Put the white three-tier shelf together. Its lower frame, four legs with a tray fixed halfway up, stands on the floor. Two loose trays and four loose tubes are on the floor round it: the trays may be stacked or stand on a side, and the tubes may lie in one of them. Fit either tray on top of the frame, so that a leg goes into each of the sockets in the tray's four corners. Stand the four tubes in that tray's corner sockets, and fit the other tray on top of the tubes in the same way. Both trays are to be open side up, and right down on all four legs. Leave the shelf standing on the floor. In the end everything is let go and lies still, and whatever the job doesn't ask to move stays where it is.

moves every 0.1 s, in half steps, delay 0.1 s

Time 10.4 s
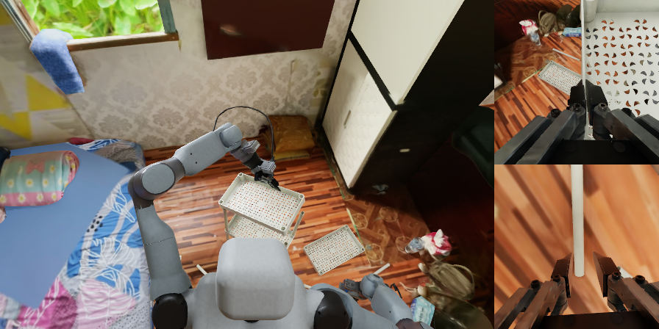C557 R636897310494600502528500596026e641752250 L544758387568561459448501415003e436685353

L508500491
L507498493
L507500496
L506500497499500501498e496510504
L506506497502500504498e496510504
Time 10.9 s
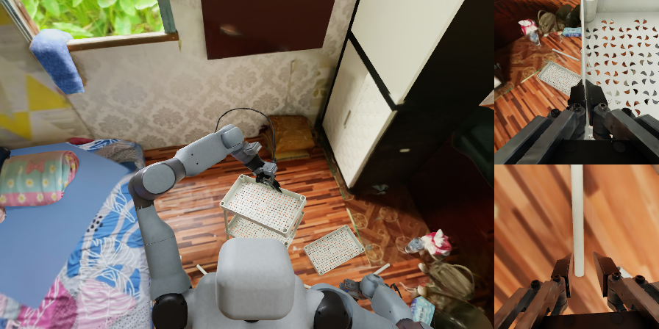C557 R636897310494600502528500596026e641752250 L545759385567562459448500415003e436685353

L506508497503500503498
L504508498503500503498
L501510499503500506498
L501512499504500507498
L503512497504500507498
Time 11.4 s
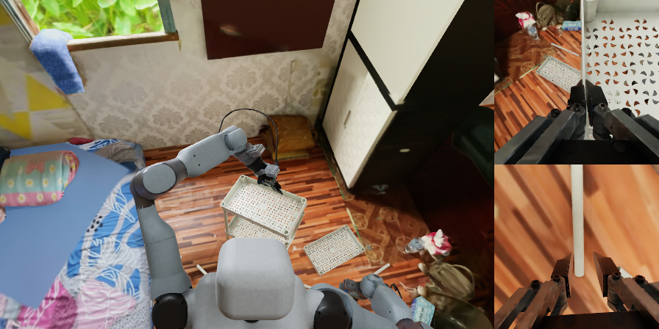C557 R636897310494600502528500596026e641752250 L546762385564566460448500415003e437686354

L504512498504500507498
L504510498503500506498e497508503
L501510499504500504498e494510503
L503510497503500503498
L503512497503500506498
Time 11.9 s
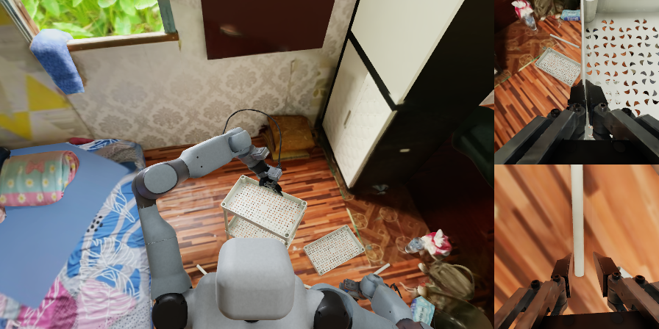C557 R636897310494600502528500596026e641752250 L547766385560571463448500415003e438686354

L503514500504500507498
L501508499
L501506499503500503498e494510503
L500510500503500506498e496512504
L501510499
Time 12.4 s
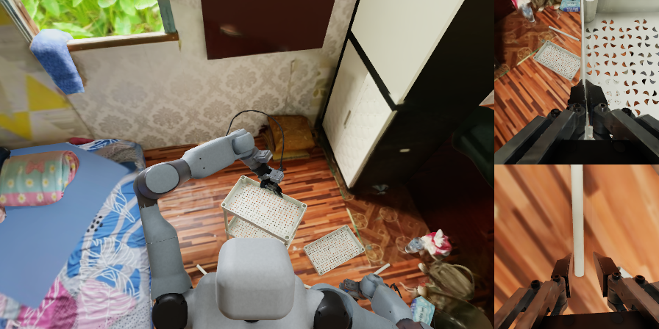C557 R636897310494600502528500596026e641752250 L547769384556575465448500415003e439686354

L501510499503500503498
L500512500
L500514500502500504498
L500514500503500506498
L500514500e497512506
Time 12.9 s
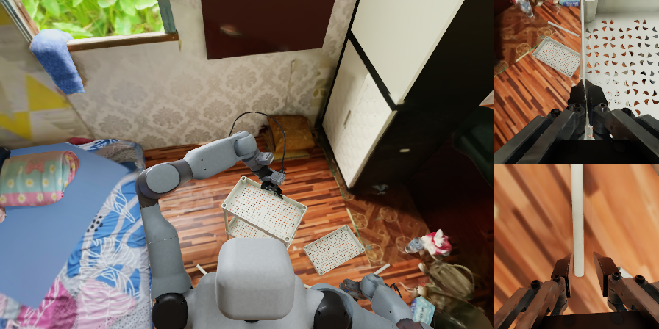C557 R636897310494600502528500596026e641752250 L547772384555577466448500415003e440687355

L499510501e492516506
L501508499503500503498
L500510500504500507498
L500510500504500507498
L500510500503500506498e499510504
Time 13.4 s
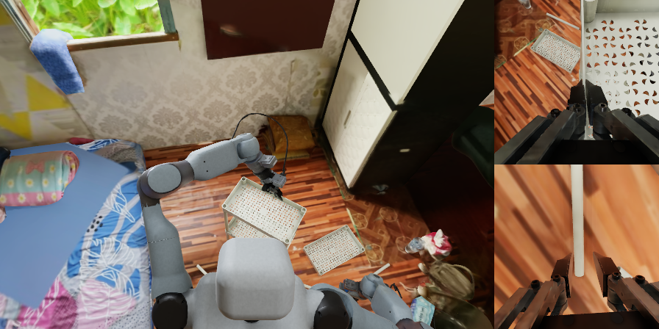C557 R636897310494600502528500596026e641752250 L547775384551580469448500415003e440688355

L497504500e493512504
hold
hold
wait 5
R500516497499504501500 L500500500500500500523
R500532494500506503500 L500500500500500500523
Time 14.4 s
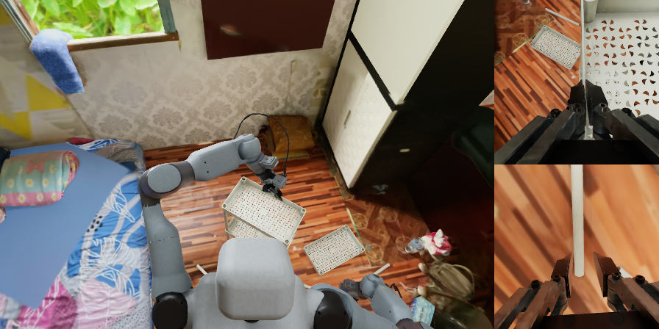C557 R636897310494600502529500596026e641753250 L547776384550581469448500415004e440689356

R498542490 L500500500500500500518
R500544492499504499500 L500500500500500500506
R499532499 Le492514503
R500520500 Le490518504
R503508500
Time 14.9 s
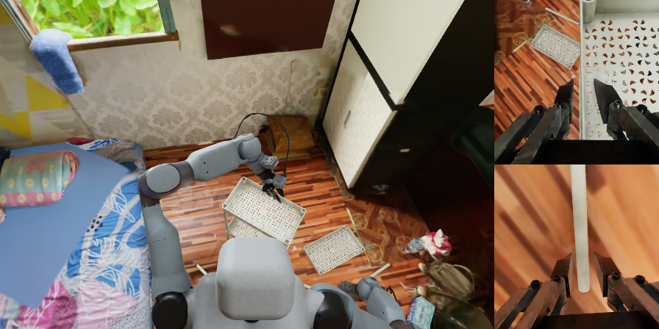C557 R636906309494600502532500595026e637761250 L547776384549581470448500415024e440690356

R501504499
R500502497500500500474
R500502497500500500474
R497502497500500500485
R497502497500500500487
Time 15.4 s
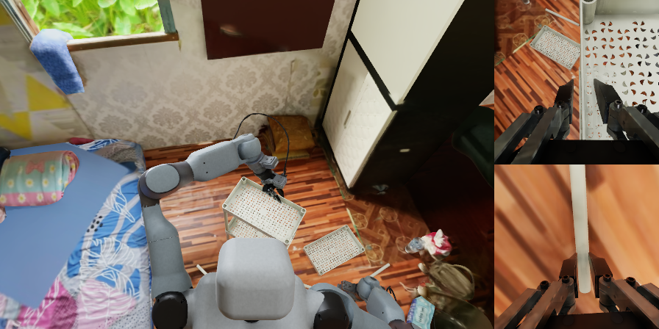C557 R636906309494600502532500595014e637761250 L547776384550581469448500415024e439691356

R498502496500500500487
R500502497500500500487
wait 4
R490474504502502507490 L500462500
R482446510502504513490 L500426500
R472412529508506524490 L471416489500490506500
R459392543512508534490 L437432470496482513500
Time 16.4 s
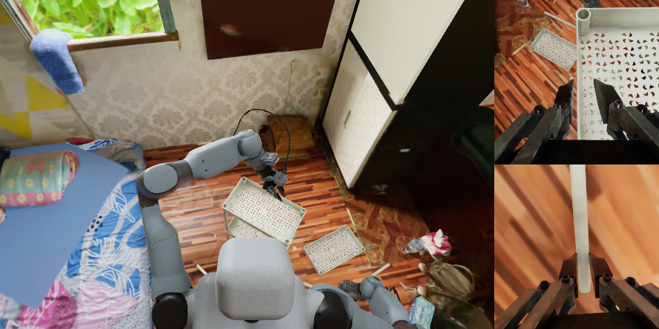C557 R633899310486599504534501594014e639756249 L546768383549582469449498414024e437687354

R460386545512508537490 L405454448493478519500
R459384546514508538490 L394468437492476520500
R463384545515508536490 L387480436492474520500
R466384545516508535490 L387490436493474521500
R468382545516508532490 L385502435495474520500e434448407
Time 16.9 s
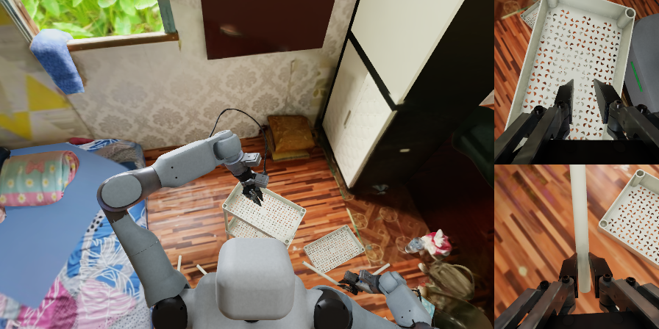C557 R621870322454587518542503591014e642742245 L521757371542587474472485405024e418676338

R470380543516508532490 L387510436495474517500e440450398
R470380543516508529490 L380526440498474517500
R470380543515508528490 L384534442497472514500
R467378543515506525490 L391546440496474513500e440496404
R470378543516506524490 L395554444497474511500e451494403
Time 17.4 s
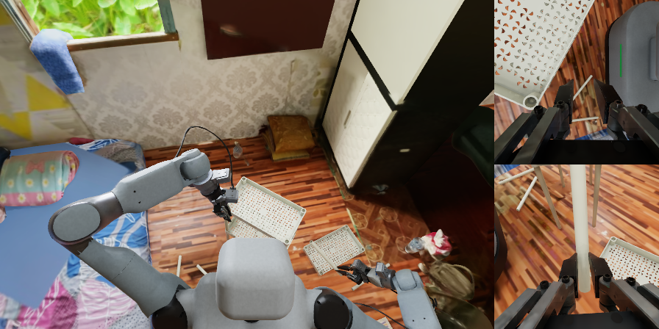C557 R612839332434567533548504588014e639740236 L492763357535592480499479402024e399671315

R467378543515506522490 L397566446499472510500
R466380542515504519490 L403576448499472507500
R463378542515502517490 L414584448497474506500e460522420
R463380542513502515490e497488489 L418590452499472507500e471516426
R457380542512502514490e501484496 L423596454497472506500
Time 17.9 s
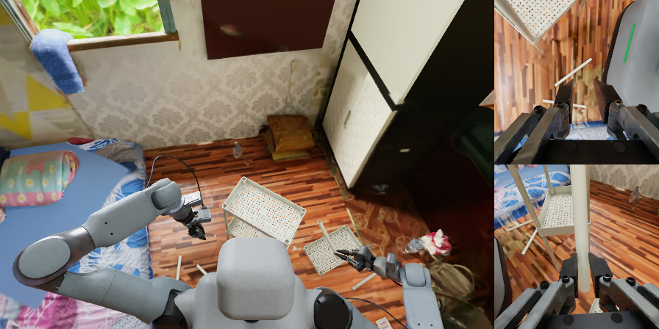C557 R604808343425548545552503585014e635741230 L466781346532594488525480405024e386676294

R454384542509500511490 L431600453497472503500
R449384545510498510490 L438604458499470501500e481528454
R446384545510498507490 L442608459499470501500e495504473
R439388547509498505490 L442612459496470504500
R435390548509498503490 L448612459496468504500
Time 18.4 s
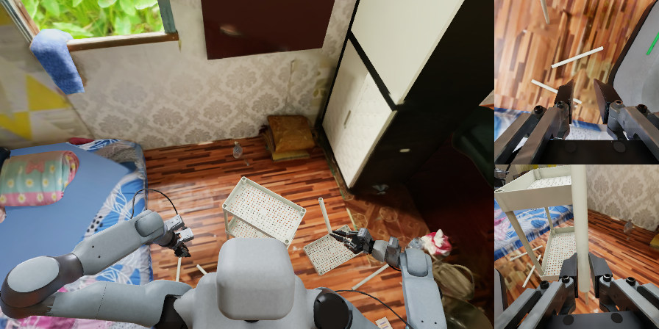C557 R592780354421537549554503584014e636739231 L449808337530595497549481415024e380684282

R425398550506496500490 L454614459497468503500e489526517
R418402551504496498490 L455618457494468503500e486536526
R412420549 L452622457494466506500
R411436547501494499490 L455622460494464506500
R423470537 L459620458494464506500
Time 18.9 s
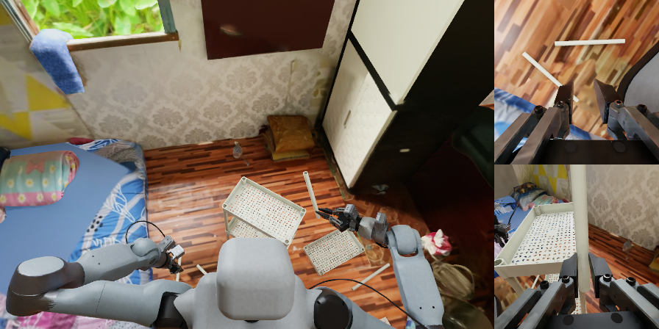C557 R574757368421535549553501585014e641738241 L437838328526596504573483433024e376696284

R440498528 L458622460496462507500
R469508512 L461622457496460510500
R486500500 L459624456495458511500
R497496500 L462622456493458513500
L459622456492456514500
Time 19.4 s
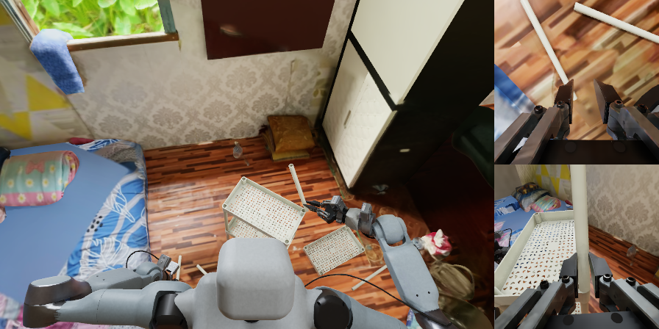C557 R564755373420536548552501586014e645735249 L427872318515599509594489467024e372726277

L465614458495456514500
L465606461496458516500
L474582469496468513500
L481562479496476510500
L487532493497486506500
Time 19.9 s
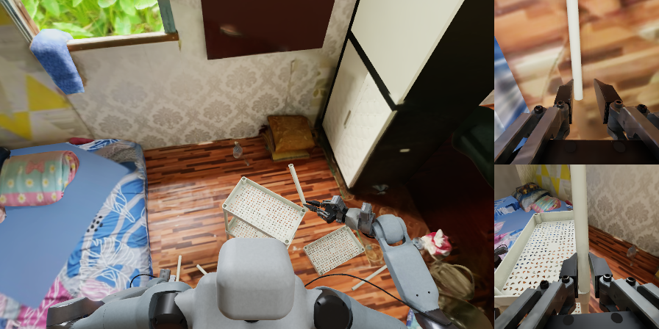C557 R564755373420536548551501586014e645735249 L422894310502600508600498497024e375748269

L494510500
L492500506
L494500503
L496500504
L496500504
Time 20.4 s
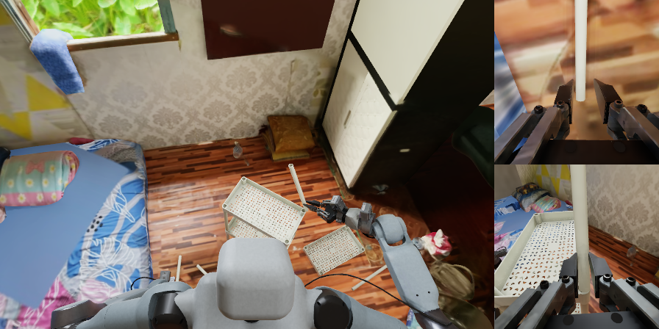C557 R564755373420536548551501586014e645735249 L421897309500600507600499501024e376752267

hold
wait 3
R496506499
R493510499
R493512499
R494512500
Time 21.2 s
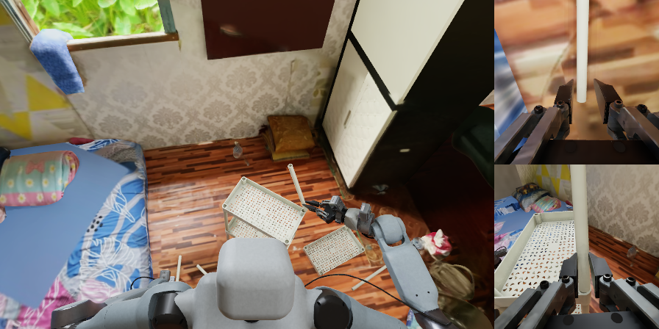C557 R563756373420535548551500586014e646735250 L421897310500600507600500501024e376752267

R494512503
R494514503
R494514503
R496512502501500501490
R497510500503500503490
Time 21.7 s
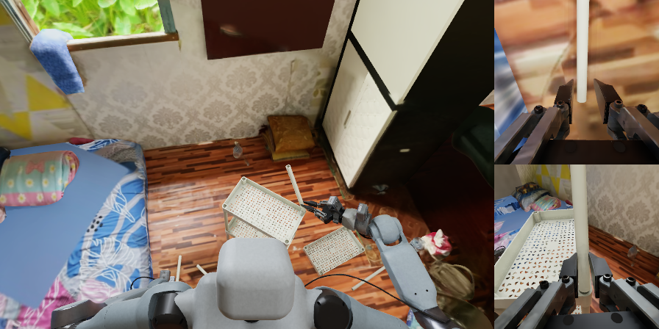C557 R562758374420535548551500586014e646734250 L421897310500600507600500501024e376752267

R503508497506500511490
R507506496509500517490
R513510493508500521490
R511510491510500524490
R513512493510502524490
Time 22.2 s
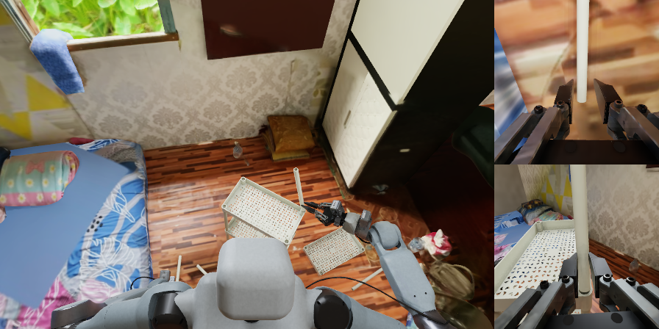C557 R563758373415517550551499586014e645735248 L421897310500600507600500501024e376752267

R513514493509502522490
R508514494505500513490
R507514496506500511490
R508508494510500515490
R508514494507500515490
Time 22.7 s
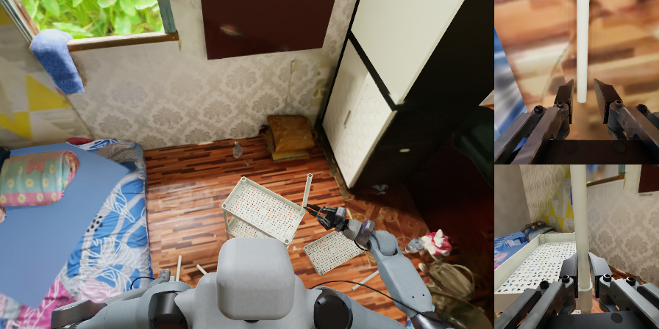C557 R565759372414501551551499586014e645736247 L421897310500600507600500501024e376752267

R507514496505500513490
R503510497502500507490
R501508499
hold
hold
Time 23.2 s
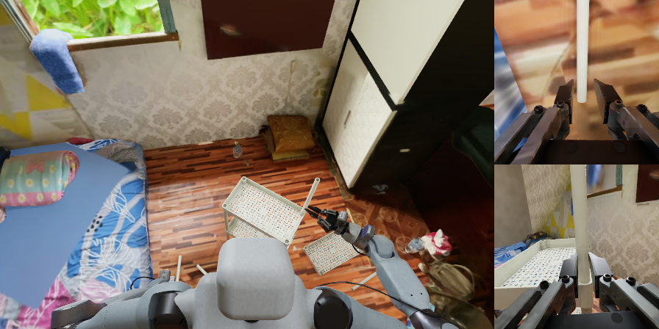C557 R566761371414493551551500586014e645736249 L421897310500600507600500501024e377753267

hold
R499504499500500500504 L500518497
R499504499 L501534496500502500500
R499504499499500499508 L504546493
L501546496
R500504500500500500514 L500534497
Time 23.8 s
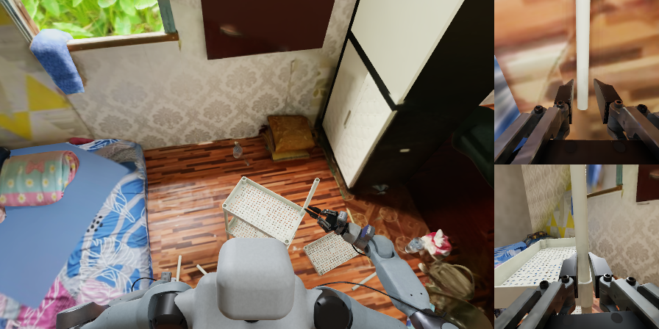C557 R566761371414493551551500586014e645736249 L421903310500600507600500500024e378757266

R500504500 L499520499
R500502500500500500509 L501510499
L504504498
L506502497500502500475
L504502498500502500475
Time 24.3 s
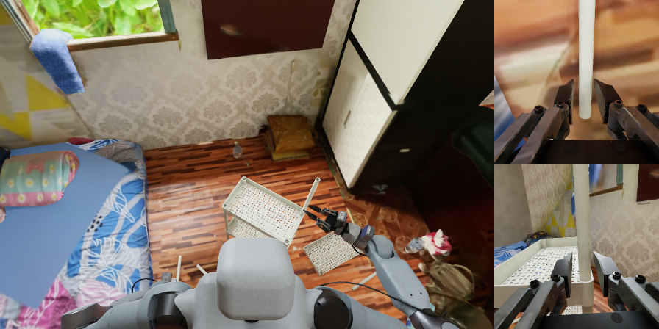C557 R566761371414493551551500586027e645736249 L420907310500600507600500501020e380760266

L504502498500500500484
L504502498500500500486
L504502498500500500486
L504502498499500499486
L504502498
L504502498
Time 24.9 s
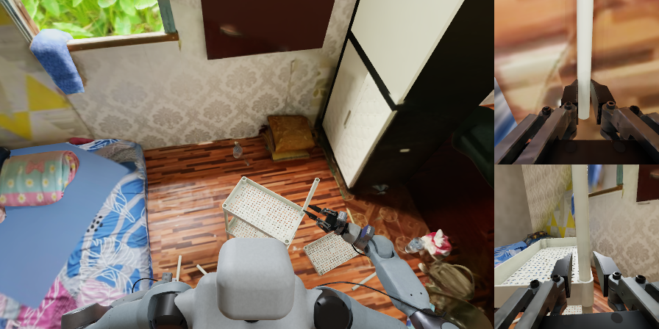C557 R566761371414493551551500586027e645736249 L420907310500600507600500500014e380760266

L504502498
L504502498
R517502488 L512474511501504496490
R533502479 L519448526503510494490
R561536486503502489500 L530422556507518490490
R575566494505502477500 L546408574508524483490
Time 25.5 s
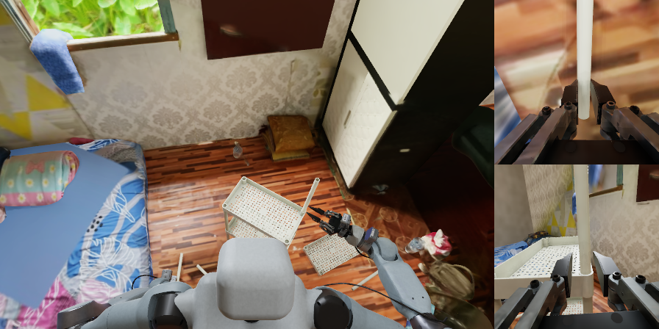C557 R570763368414494550551499586027e644737246 L422900313503600507600498495014e378755268

R584590502504504470500 L546396585512528481490
R584602508505506466500 L543394585514528480490
R581608505505506463500 L541394578512528479490
R581610505502506463500e497518503 L537392580514526480490
R578610505501506462500e496524502 L534390577515526478490
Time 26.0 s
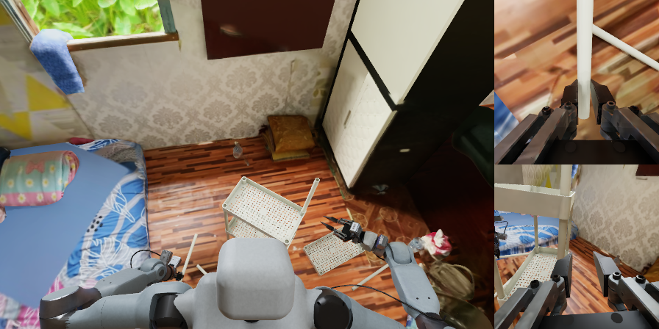C557 R590787368417517553549479584027e644736247 L433875332523596513594481471014e372738275

R577608507501506462500 L536388573515526478490
R574606504499506460500 L530388570517526480490
R572608503498506459500 L534384569518526478490
R569608500495506459500e496520502 L530384564518524478490
R569610497492504459500e496524502 L531384563519524480490
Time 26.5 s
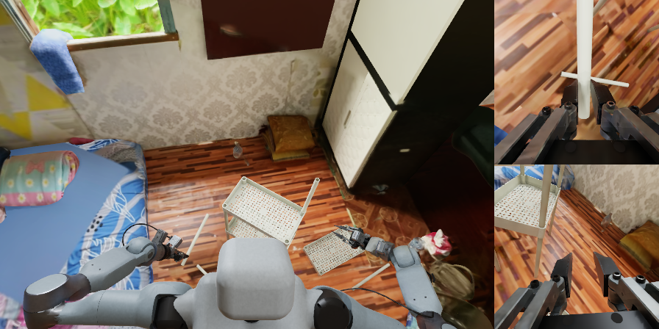C557 R609816369432547556542462583027e645738249 L442846349546587518579469447014e371721279

R571606498492506459500 L530384559519524480490
R571606496492504456500 L528382557521524478490
R569606491489502456500 L527380556522522480490
R570606487486502456500 L528380552521522481490
R573604484483498457500 L532380547522522480490
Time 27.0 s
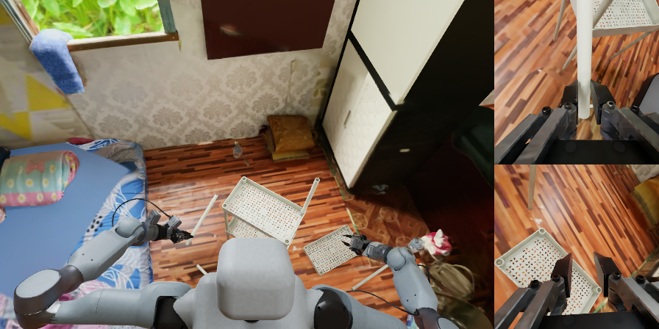C557 R629845368459574553527455585027e646740253 L451815362567572519558465426014e371712279

R573604479482496458500 L534378549522522480490
R580600474481494457500 L538380542524522481490e496546496
R580598471479492458500 L543376541525522480490
R583590471478490459500 L550378534525524480490
R587584473479488461500 L553378534526524481490
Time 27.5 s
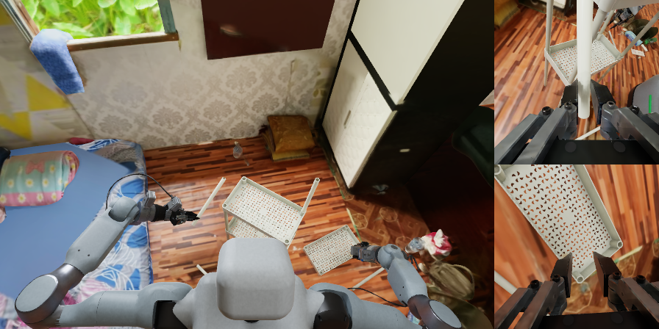C557 R650871361491593537504464593027e647744264 L461784372582555515534473410014e371722279

R594574468479482464500 L564380528526524481490
R597570462478478465500 L573382522526524481490
R604562461479474467500 L585402512527526484490
R605556457480470469500 L594420506527526487490
R607546458484468473500 L582462498520522491490
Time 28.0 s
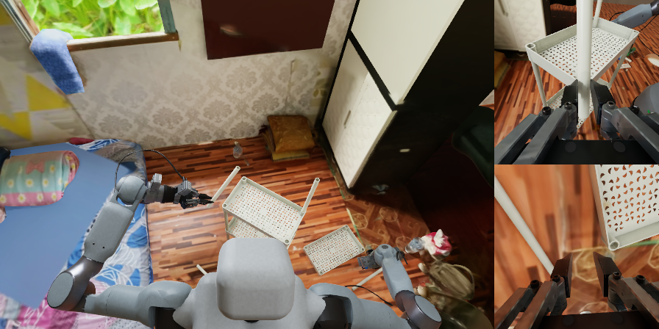C557 R677890351519596519470488595027e643759271 L482756377592538504507493401014e376748292

R602540459488468478500 L565494493514518494490
R580530468491476480500 L534506494506510497490e505498518
R556524476493484485500 L511502497e493480502
R524514492498492493500
R507506496
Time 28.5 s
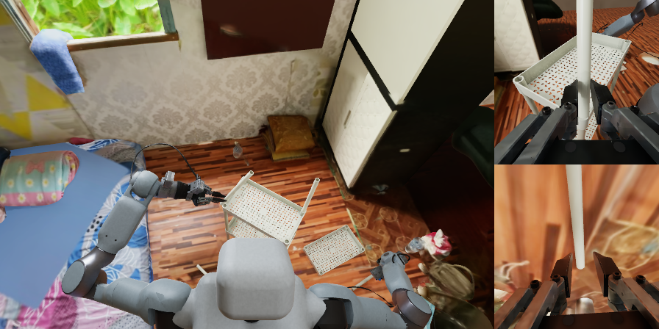C557 R694897345529594517451500587027e641763275 L490755376593536499499499400014e379753300

hold
hold
hold
L503506500
L506512500
L507516498501500499490
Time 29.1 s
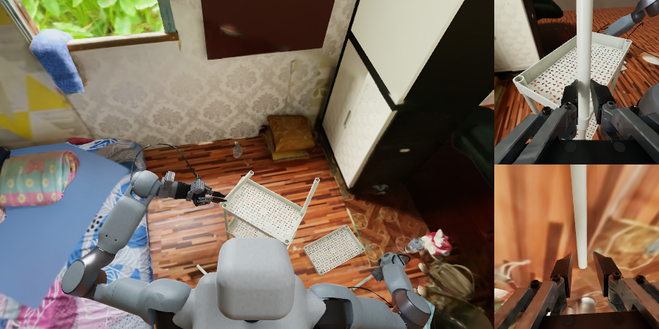C557 R694897345530594517451500587027e640764275 L490755376593536499500499400014e379752300

L508516497
L508514497e496492499
L508510497e497490500
L507510496
L508508497
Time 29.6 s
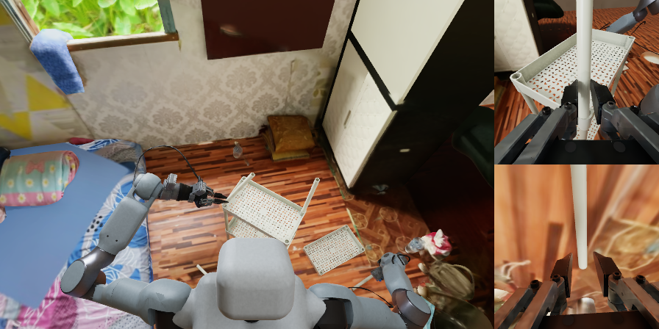C557 R694897344530594517451500587027e640764275 L492759376594535500500499400014e379752300

L506508497500502497490
L506510497
L500510497498500487490
L496506499498500482490
L489508500497498477490
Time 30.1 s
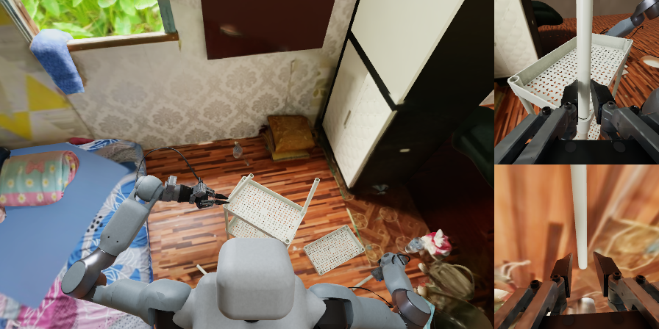C557 R694897344530594517451500587027e640764275 L493759376596527499499500400015e379754298

L487504499498500473490
L486510500498500473490
L487510502498500473490e503514486
L489512500498500476490e505514489
L489516500498500479490
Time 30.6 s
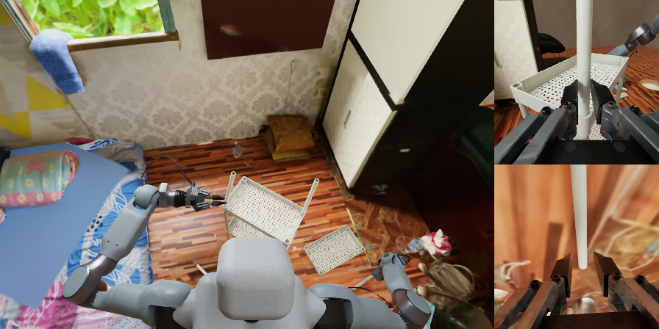C557 R694897344530594517451500587027e640764275 L490759376600505499499501400015e379757294

L492512500497500483490
L493510502497498486490
L497504500500500492490
L499504499
hold
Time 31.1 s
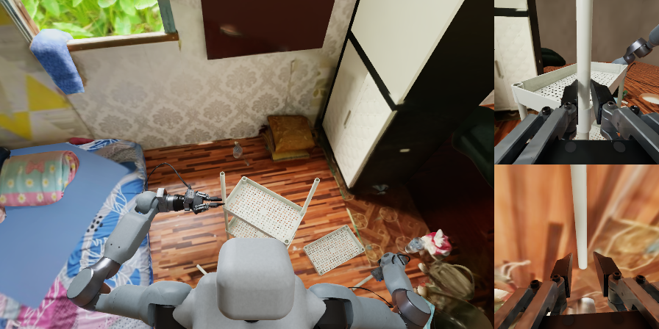C557 R694897344530594517451500587027e640764275 L488761376600493499499500400015e381761293

hold
hold
R509514505 L500502500500500500508
R516530510 L500504500
R520540508 L500504500500500500514
R524540504 L500504500
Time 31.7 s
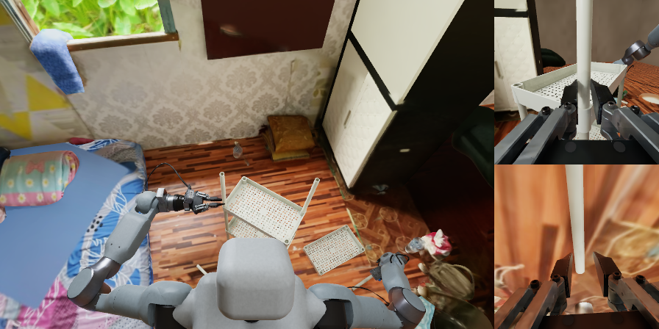C557 R695902346529594518450499587027e638768278 L488762376600493499499500400016e381761293

R520526500 L501500499499500499508
R516514498
R511504500
R504502498 Le496490502
R504500498499500501473 Le496488502
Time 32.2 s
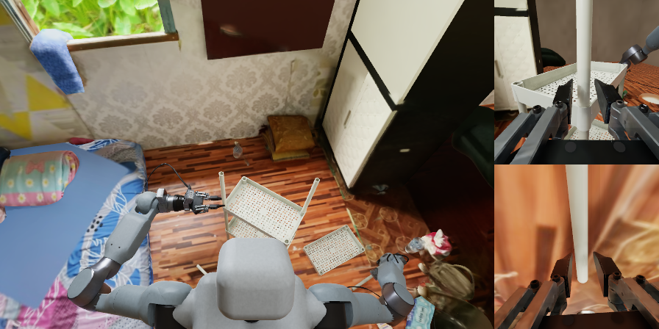C557 R698907347530594517451499587027e634773283 L488762376600492499499499400026e381761293

R503500500499500501473
R504498501499500499484
R501500499499500499487
R500500500500500500487
R500500500500500500487
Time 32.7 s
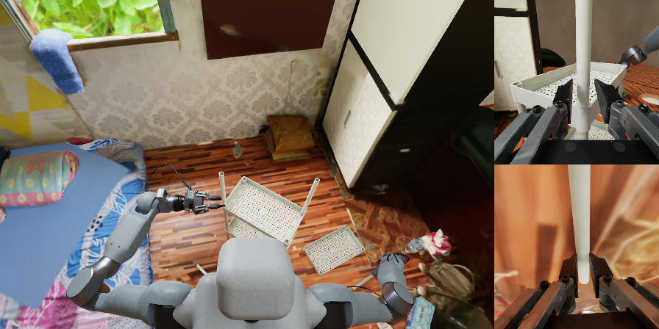C557 R698907347530594517451500587014e634773284 L488762376600492499499499400026e381760293

hold
hold
hold
R483476500497502506490 L477502501
R468454502493504513490 L455504501
R438426510491504521490 L436544500503498517500
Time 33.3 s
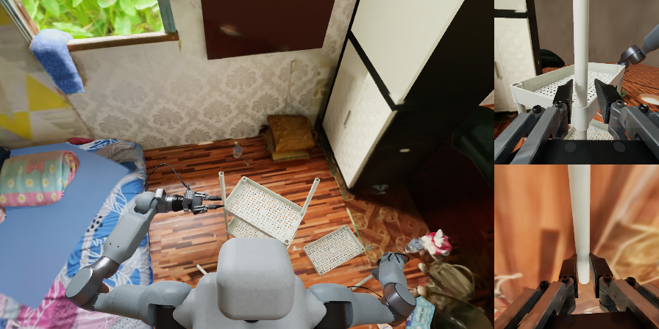C557 R696904346527595514453500588014e636771282 L486761375600492498498500400026e380759292

R411414512487506529490 L429580493506498534500
R397408512488506530490 L435606487508502544500
R397406512489506526490 L444620483508506546500
R400404504489504523490e531426485 L459626480508510546500
R401402505491504521490e531420491 L466628478507512545500
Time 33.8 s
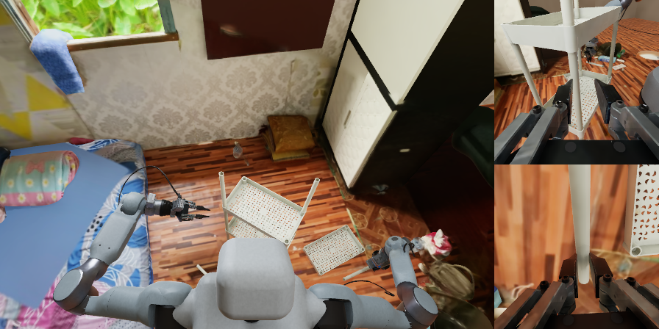C557 R671880347501600501461500592014e644754276 L469789372595531496493507400026e377751290

R408402495491506519490 L477628475505516544500
R406404494492506517490 L485628472504520542500
R409400494492504514490 L495626470505522541500e511514529
R408400495492504514490 L499626469507522539500e512514531
R409400494493506513490 L502626463508524538500
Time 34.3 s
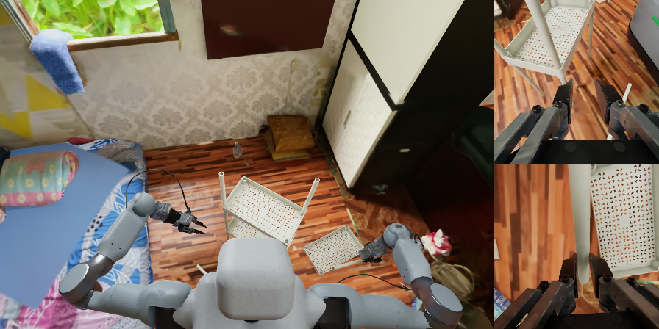C557 R650857345486599494468501595014e649734275 L464821366576563485476506403026e378754294

R411398492495506511490 L506626459508526535500
R412398488495506511490 L505626457511526535500
R411400486496506513490 L505624457512526534500
R413402484495506511490 L502624452514526535500
R413400486496506510490 L499626446515524534500e519528512
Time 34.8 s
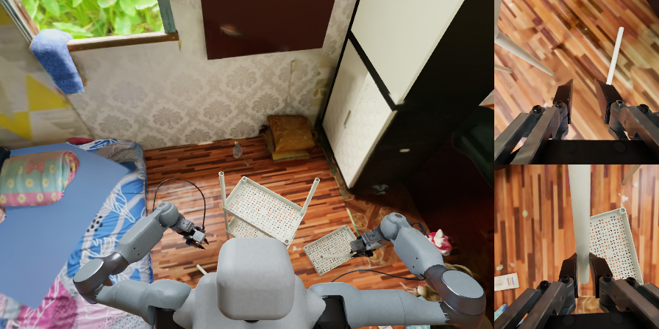C557 R627830343474596491476502597014e648705277 L463854357545587480453505412026e383761299

R413398489497506511490e469400501 L490624444518522534500e516526504
R412398488497506511490e464408494 L480624442519522535500
R413400489499506510490 L480618442519518532500
R412402488499506510490 L477612443518514531500
R412402488497506511490 L479590455513510527500
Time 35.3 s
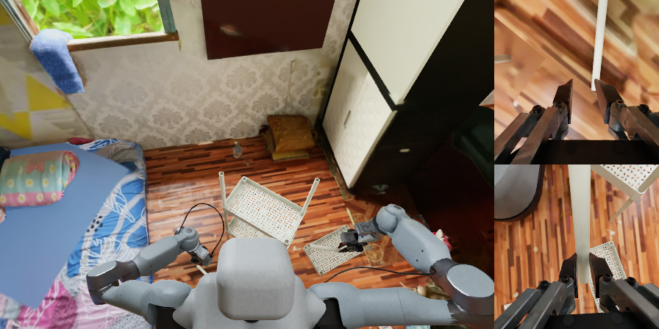C557 R605804341463592492483502599014e641683275 L457885347511599494437503423026e387769300

R411400489499506513490 L487570468509506520500
R409402494500508511490 L491538486504502510500
R409404494500508511490 L497514489
R405406492503506514490
R404406494503506514490
